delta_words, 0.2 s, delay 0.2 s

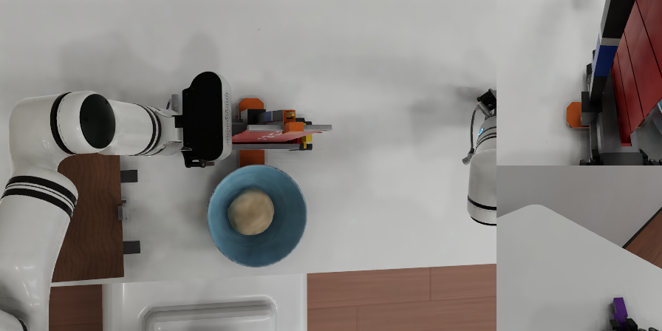R 638 834 102, 57 70 43, 68 -10 -73, 11. L 126 810 37, 54 84 1, 1 0 -100, 44. Camera 854, 22 98 -1, 98 -22 0

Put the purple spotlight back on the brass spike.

R left 15 up 57 near 1 tipnear 1 cw 2 tipleft 3 close 11 L right 0 close 44
